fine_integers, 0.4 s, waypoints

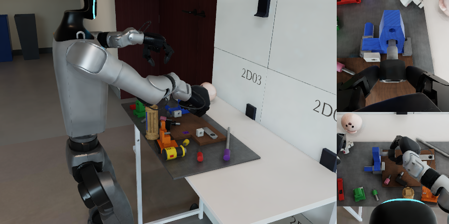R 384 42 68, 1 68 -73, 100 1 2, 34, tips -16 64 128, -17 107 125, -50 44 58. L 321 213 199, 16 -5 -99, 95 -25 17, 37, tips 11 60 124, 12 105 131, 46 41 54. Camera -90 -920 514, 34 85 -40, 93 -37 1
38424,4202,6847,-17742,-18005,-7228,3446,-1578,6390,12760,-1687,10733,12544,-5023,4394,5846,32133,21253,19887,23785,18329,1480,3692,1071,5998,12439,1218,10510,13059,4602,4051,5414

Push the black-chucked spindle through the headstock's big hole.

38644,4760,6647,-16833,-18027,-7297,0,-1576,6402,12755,-1688,10735,12544,-5022,4395,5839,32122,21182,19907,23771,18414,1476,4196,1055,6056,12434,1187,10385,13030,4602,4051,5412
